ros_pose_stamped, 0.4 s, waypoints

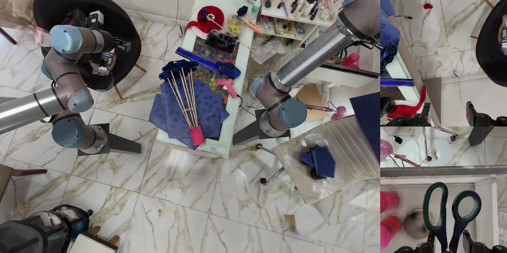R 405 -937 16, 0 1 -100, 34 94 1, 41. L 368 219 265, 50 -29 -82, 50 86 0, 53. Camera -165 -27 1014, 18 -1 -98, -9 -100 -1
right_pose: {position: {x: 0.4050, y: -0.9374, z: 0.0163}, orientation: {x: -0.175, y: -0.985, z: -0.003, w: 0.002}}
right_gripper: {position: 0.0407}
left_pose: {position: {x: 0.3678, y: 0.2189, z: 0.2650}, orientation: {x: 0.249, y: 0.920, z: -0.079, w: 0.292}}
left_gripper: {position: 0.0529}

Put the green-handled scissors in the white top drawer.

right_pose: {position: {x: 0.4168, y: -0.9333, z: -0.1369}, orientation: {x: -0.173, y: -0.985, z: -0.004, w: 0.002}}
right_gripper: {position: 0.0005}
left_pose: {position: {x: 0.3678, y: 0.2190, z: 0.2649}, orientation: {x: 0.249, y: 0.920, z: -0.079, w: 0.292}}
left_gripper: {position: 0.0526}
